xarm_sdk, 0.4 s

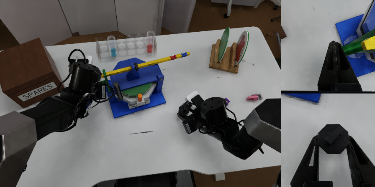R 324 -157 32, 65 34 -68, 48 -88 1, 36. L 419 141 132, 69 -9 -71, -14 -99 -1, 0. Camera 72 32 721, 45 -6 -89, -13 -99 0
right.set_servo_cartesian([324.2, -157.5, 31.6, 179.2, -47.0, 29.0])
right.set_gripper_position(324)
left.set_servo_cartesian([418.7, 141.1, 131.7, -179.4, -44.5, -8.5])
left.set_gripper_position(0)

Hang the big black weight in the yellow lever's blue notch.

right.set_servo_cartesian([388.0, -182.1, 82.9, 179.2, -45.6, 45.6])
right.set_gripper_position(0)
